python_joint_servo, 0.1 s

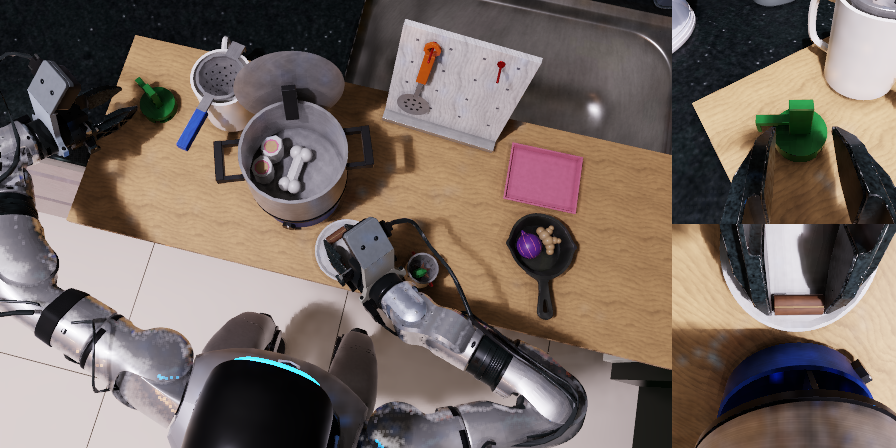R joints -64 -75 76 -46 88 14 -22, 249 -2 25, 53 71 -46, -80 60 1, 35. L joints -57 88 -88 47 -103 -12 -68, 337 348 89, 80 -49 -35, -52 -85 1, 36. Camera 66 -52 848, 24 7 -97, 29 -96 0
right.servo_j([-1.121, -1.314, 1.324, -0.801, 1.535, 0.249, -0.392])
right.gripper.move(0.035)
left.servo_j([-0.989, 1.533, -1.530, 0.828, -1.803, -0.207, -1.183])
left.gripper.move(0.036)

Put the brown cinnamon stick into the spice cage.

right.servo_j([-1.119, -1.312, 1.326, -0.801, 1.532, 0.249, -0.392])
right.gripper.move(0.000)
left.gripper.move(0.037)
